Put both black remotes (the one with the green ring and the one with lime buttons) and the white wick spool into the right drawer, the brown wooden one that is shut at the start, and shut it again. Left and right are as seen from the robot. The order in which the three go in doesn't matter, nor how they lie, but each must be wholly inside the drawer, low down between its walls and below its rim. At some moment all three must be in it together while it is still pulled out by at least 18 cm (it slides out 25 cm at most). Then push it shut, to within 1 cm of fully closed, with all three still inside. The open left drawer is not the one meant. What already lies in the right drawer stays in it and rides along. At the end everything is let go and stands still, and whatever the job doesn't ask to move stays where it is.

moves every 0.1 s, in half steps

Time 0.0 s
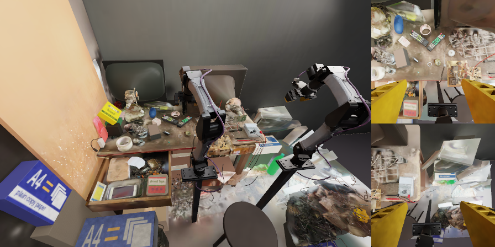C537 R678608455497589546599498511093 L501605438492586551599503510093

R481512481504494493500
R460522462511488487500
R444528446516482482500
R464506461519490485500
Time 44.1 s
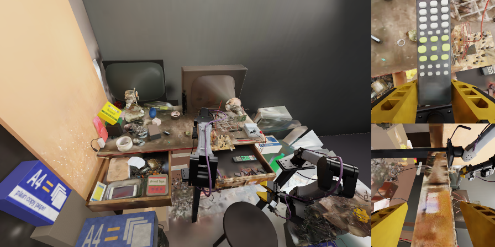C537 R608700355412510547491400504093 L524650412503587549599503489047

L579518444489560494490
L578518441489560494490
L574516446491556495490
L574518448491556495490
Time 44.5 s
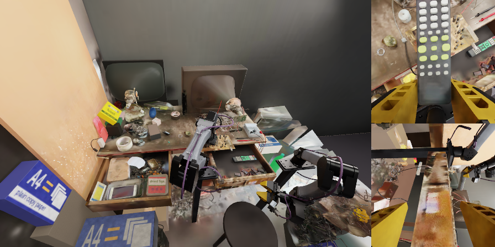C537 R608700355412510547491400504093 L536651403518587545590503457047

L572518454491552495490
L567516461491548495490
L567514467490548497490
L570514472492548498490
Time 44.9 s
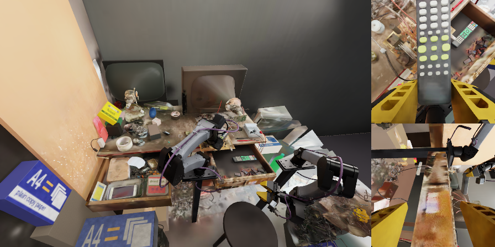C537 R608700355412510547491400504093 L544652397529588537575503434047

L575516476492552498490
L582512480496554494490
L588510482496558492490
L593508480497560491490
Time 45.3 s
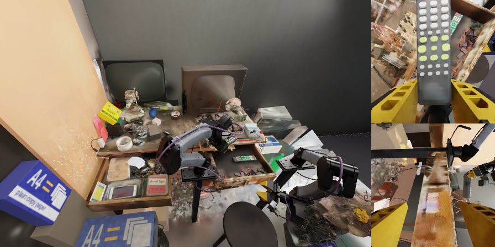C537 R608700355412510547491400504093 L552654394534590528557504418047

L593512478495564490490
L593512478495564488490
L593528478495566488490
L592542475496566486490
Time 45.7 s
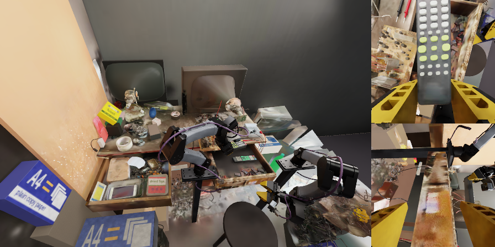C537 R608700355412510547491400504093 L562658391538591516533503406047

L574566478496554486490
L558578483497542484490
L545570489497532482490
L540568494497524482490
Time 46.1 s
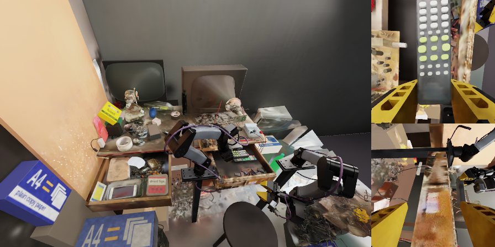C537 R608700355412510547491400504093 L565671389538592508517502401047

L538568500498518480490
L532568500497514482490
L529570501497510482490
L531568502498510480490
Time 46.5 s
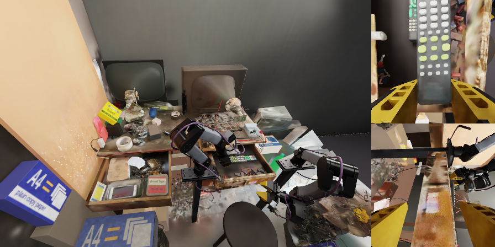C537 R608700355412510547491400504093 L564685389537593507515501401047

L531564502499510479490
L535536503499510479490
L539526504501510477490
L539522502501510477490
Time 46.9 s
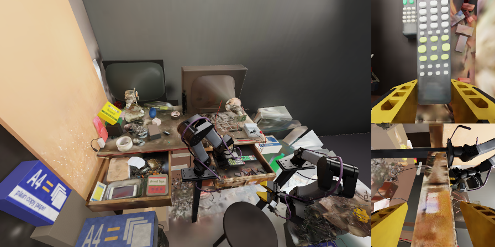C537 R608700355412510547491400504093 L564693390539592508515502401047

L527530496497510482490
L521528492495510484490
L525516493497510484490
L527512494497510484490
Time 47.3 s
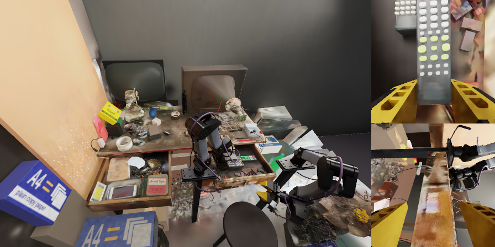C537 R608700355412510547491400504093 L565697391540591508514502401047

L524512491497510484490
L521516488494508486490
L517518487494508487490
L517518487494508487490
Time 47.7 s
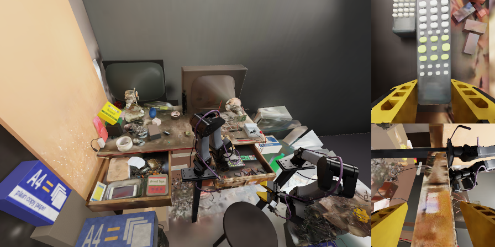C537 R608700355412510547491400504093 L566699392542590509514503401047

L511516485492508491490
L506512483492508493490
L502510480491508495490
L500508479491508495490
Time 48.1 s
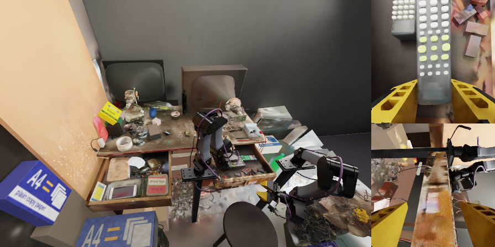C537 R608700355412510547491400504093 L567700392544590509513503401047

L500508479491508495490
L500508479491508495490
L502506482491506495490
L508500490496506494490
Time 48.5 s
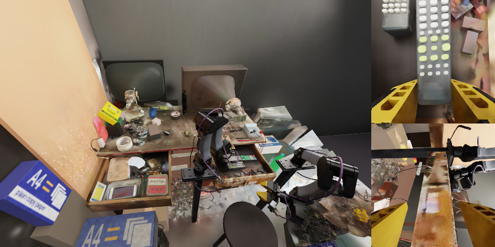C537 R608700355412510547491400504093 L566702390544590505512500401047

L506498494497504495490
L505498497
hold
hold
